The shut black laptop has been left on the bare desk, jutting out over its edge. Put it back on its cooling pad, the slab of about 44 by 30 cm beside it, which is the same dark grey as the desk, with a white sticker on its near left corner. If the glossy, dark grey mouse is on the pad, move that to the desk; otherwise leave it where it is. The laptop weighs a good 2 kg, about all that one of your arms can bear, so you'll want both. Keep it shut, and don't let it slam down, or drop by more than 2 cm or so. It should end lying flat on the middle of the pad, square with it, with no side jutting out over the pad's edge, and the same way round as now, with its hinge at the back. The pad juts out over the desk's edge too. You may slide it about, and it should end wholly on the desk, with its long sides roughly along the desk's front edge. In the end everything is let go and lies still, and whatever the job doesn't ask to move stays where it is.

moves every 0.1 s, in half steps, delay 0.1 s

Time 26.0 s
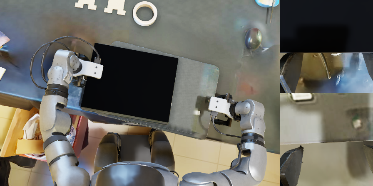C582 R581711265471595506525501597079e581649220 L458707297516599497483499401080e448651252

R488502501502498508500 L564496489497510480500
R486502503502498510500 L573498487497512476500
R482502503504496510500 L581498486499514474500
R480500505505496512500 L589498486499516474500
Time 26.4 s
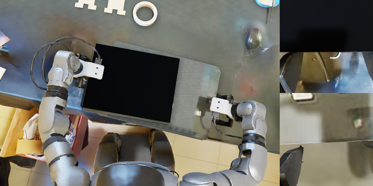C582 R582711264470595506525501597079e581649220 L460706296519598496483500401080e447651251

R476500507507494512500 L597498485499518474500e512506503
R476500509507496512500 L603498483497520472500e516506505
R476500511507496512500 L607498481497522474500
R476500511507496512500 L611498481497522476500
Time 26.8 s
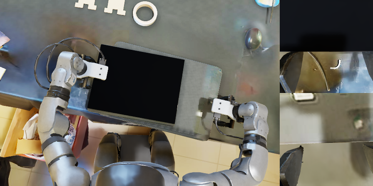C582 R583711263470595506525502597079e581649220 L465706295524597496482500402080e447652251

R478500511507496512500 L617496480497522476500
R476500511506496510500 L621496478497522476500
R476500511506494510500 L617494478497522478500
R476500511506494510500 L613494477497522480500
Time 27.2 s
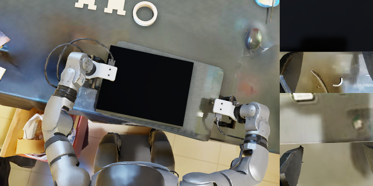C582 R584711263469595507525502597079e581649221 L474706295528596494480500402080e450653252

R478500511506494510500 L609494477497522482500
R478500511506494510500 L609490477497522482500
R478500511504494510500 L611490477497522482500
R478500511504494510500 L611488477499522482500
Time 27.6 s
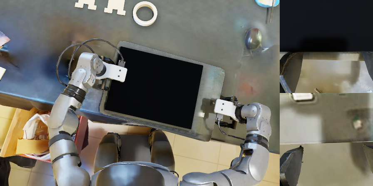C582 R585711263469595507526501597079e581649221 L483706294530595493478499402080e454654253

R476500509506492510500 L609488477499522480500e539498512
R478502509506492508500 L607488475497522482500e539496512
R480500507504494508500 L601488473497522482500
R482500505504494508500 L597488473497520482500
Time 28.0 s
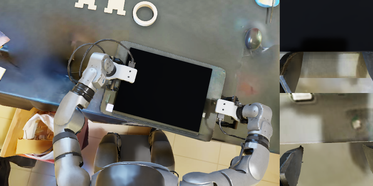C582 R586711263469595508526501597079e581649222 L491706293530595492475500403080e458653255

R494498500502496506500 L551492482497514488500
R504496496500496502500 L510496490498506496500
R514494489498498500500 L481498489500502500500
R525492483496502496500 L459502488500498506500
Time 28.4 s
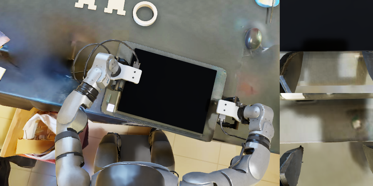C582 R586711263468594508525500597079e581649222 L495706293532594491473500404080e458653255

R523492485498502496500 L458504468498496504500
R516494491 L464504454
R506498494 L484500449
R506500496 L492498456
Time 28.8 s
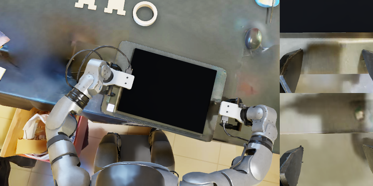C582 R589710261469595507525500597079e581648222 L487707287529595492474499403080e451655251

R506500496 L497498470e473496487
R506498496 L497498480e480492493
R504500496 L499500486
R504500498 L504498494
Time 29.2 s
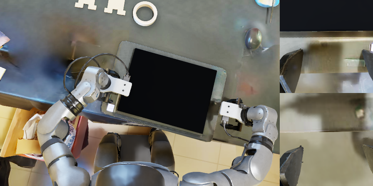C582 R589710261470595507525501597079e581648221 L486707282529595491473499404080e446655248

hold
hold
hold
hold
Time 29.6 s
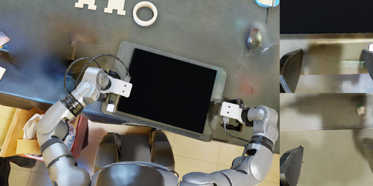C582 R590710261470595507525501597079e582647221 L486707281529595490473499404080e446655248

R515472477 L512498495
R530446455 L526500493
R531426444 L532500493500502500500
R522422451504498504500 L532500493500504500500
R518422449506498504500 L528496495502504498500
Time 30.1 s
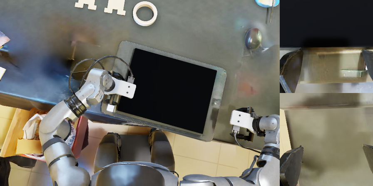C582 R596701251472596505526503596079e584640214 L490706280531595490473498404080e447655249

R516422447506500504500 L526494499502506496500
R508436464508500504500 L536494496502508494500
R503450484510498504500e499450486 L542492498502508492500
R500472500510498504500e500470498 L554492497504508492500
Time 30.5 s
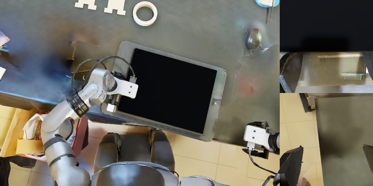C582 R600689239471596503526504596079e586629205 L492706280530595490474498403080e449655250

R498488506508500502500 L564492495502508492500
L568492495502508494500
R504502496 L566494495502508494500
R504500498 L566496495502506496500
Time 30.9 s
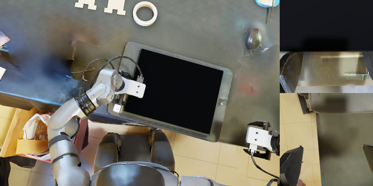C582 R599686240470595506524501597079e586626205 L499706281531595490474499403080e453656251

R504500496 L564496495502506496500
R504502496 L564496495502504496500
L564496495
L562496497
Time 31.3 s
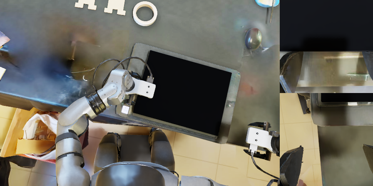C582 R599686240470595506525501597079e586626205 L507706280531594490474498403080e460657253

L562494497
L562494497502502496500
L562494497
Re500492508 L564494495
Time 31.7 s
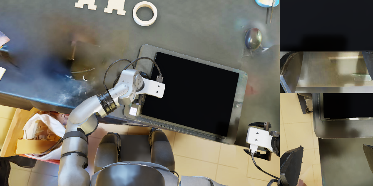C582 R599686240470595507525501597079e586626205 L515706281532594490476498403080e467656254

Re500492508 L564496495
L564496495
L564494495502504496500
L564494493
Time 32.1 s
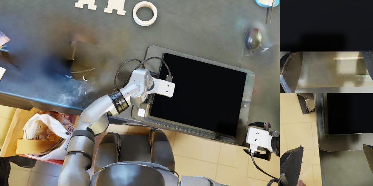C582 R599687240470595507525501597079e586625206 L523706281531595491477499403080e476655255

L566494491502504496500
L560494491502504496500
L554494491500506496500
L520496495500504498500
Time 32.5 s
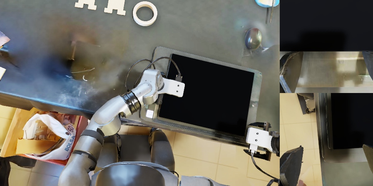C582 R599687239470595507525501597079e586625206 L531706282531595492478499402080e484652254

L492498496500502500500
L465482490502500502500
L443472489502498508500
L445446477502500506500
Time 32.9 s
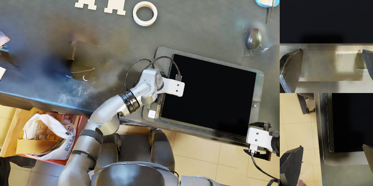C582 R599687239470595507525501597079e586625206 L528704282532595492480499402080e481652255

L460426462
L468422453
L470424457
L478438463
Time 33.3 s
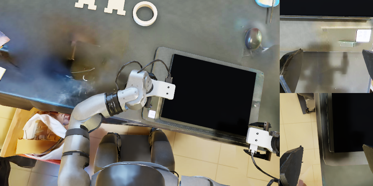C582 R599687240470595507525501597079e586625206 L519692277530595492480498402080e469651257

L481450471
L487468481e482468511
L491478486e486470509
L497490488
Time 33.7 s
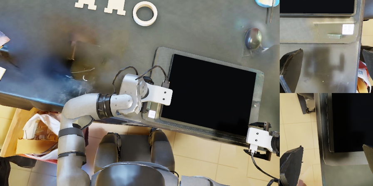C582 R599687240470595507525501597079e586625206 L515684272530595493479499402080e465646259

L500498494
hold
hold
hold
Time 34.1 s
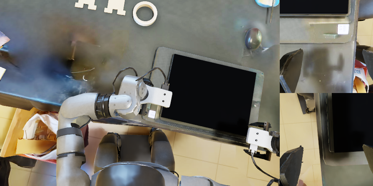C582 R599687240470595507525501597079e586625206 L515683271530595491479498402080e464644260

hold
hold
hold
hold
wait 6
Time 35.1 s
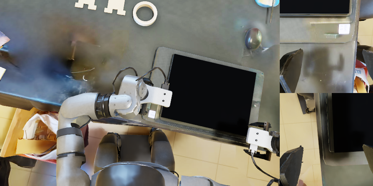C582 R599687240470595507525501597079e586625206 L515683271530595492479498402080e464644260

hold
hold
hold
hold
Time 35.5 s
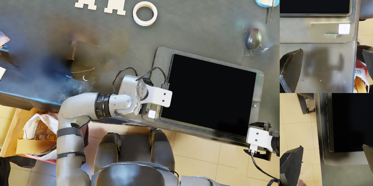C582 R599687240470595507525501597079e586625206 L515683271530595492479498402080e464644260

done
